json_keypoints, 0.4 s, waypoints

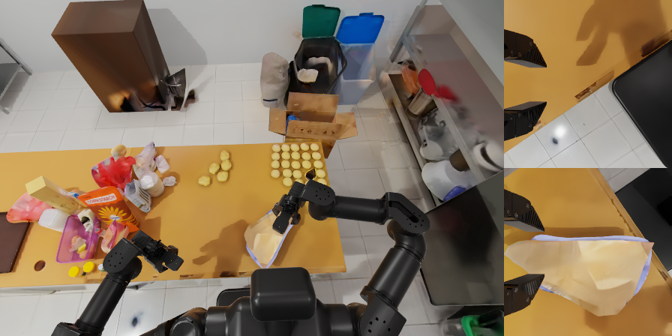R 382 -86 178, 0 0 -100, 54 84 0, 65. L 232 417 123, 0 0 -100, -83 56 0, 52. Camera 53 54 1228, 49 0 -87, -4 -100 -2
{"right": {"points": [382.7, -85.7, 298.0, 359.6, -121.4, 178.1, 405.3, -50.3, 177.9]}, "left": {"points": [232.1, 417.2, 242.6, 201.7, 437.6, 122.8, 261.5, 396.8, 122.5]}}

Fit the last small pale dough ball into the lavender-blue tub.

{"right": {"points": [391.4, -88.6, 301.9, 368.4, -124.2, 181.9, 414.5, -53.1, 181.9]}, "left": {"points": [231.7, 417.1, 242.7, 201.3, 437.9, 122.8, 261.5, 396.7, 122.6]}}
